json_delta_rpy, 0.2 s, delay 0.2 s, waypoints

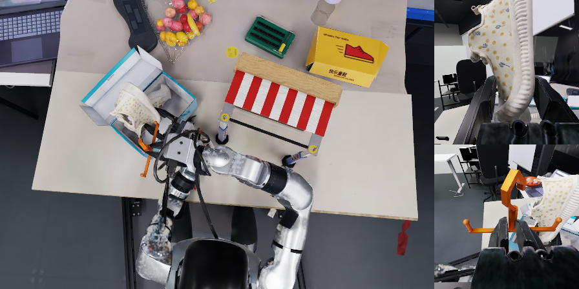R 244 186 278, 4 96 -28, 100 -4 0, 11. L 343 236 178, 29 86 42, 96 -27 -10, 42. Camera 154 24 919, 19 3 -98, 17 -99 1

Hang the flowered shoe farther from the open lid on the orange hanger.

{"right": {"position": {"x": 0.8, "y": -0.5, "z": 2.6}, "rotation": {"roll": 0.7, "pitch": 0.3, "yaw": -0.1}, "grip": 0.00}, "left": {"position": {"x": 0.5, "y": -7.4, "z": 6.1}, "rotation": {"roll": 0.5, "pitch": -1.2, "yaw": -2.3}, "grip": 0.35}}
